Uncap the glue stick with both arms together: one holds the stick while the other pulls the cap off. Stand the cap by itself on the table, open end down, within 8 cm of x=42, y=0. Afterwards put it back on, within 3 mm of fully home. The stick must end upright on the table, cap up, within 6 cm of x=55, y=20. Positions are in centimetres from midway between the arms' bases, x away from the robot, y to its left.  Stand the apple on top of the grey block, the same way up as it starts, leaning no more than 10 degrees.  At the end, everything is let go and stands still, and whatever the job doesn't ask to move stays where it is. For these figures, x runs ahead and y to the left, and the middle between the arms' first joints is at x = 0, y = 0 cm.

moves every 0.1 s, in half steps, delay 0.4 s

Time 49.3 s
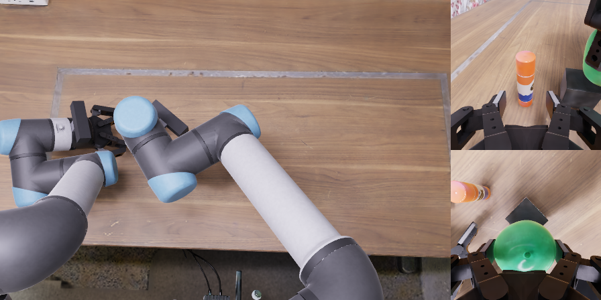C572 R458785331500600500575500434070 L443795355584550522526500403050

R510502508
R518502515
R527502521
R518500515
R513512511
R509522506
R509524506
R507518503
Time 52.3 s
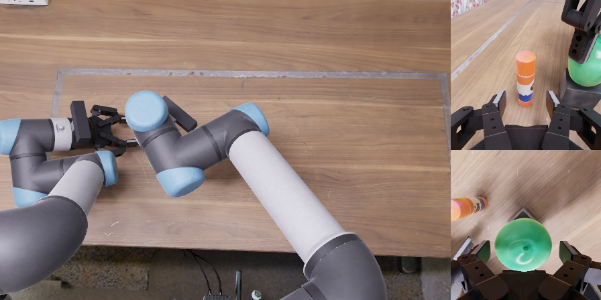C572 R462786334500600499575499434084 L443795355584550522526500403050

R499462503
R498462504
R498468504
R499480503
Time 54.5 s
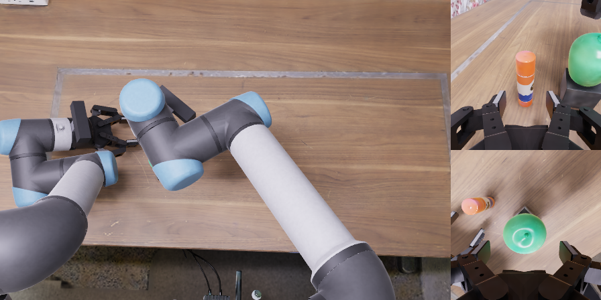C572 R462775335500600499575500434084 L443795355584550522526500403050

done
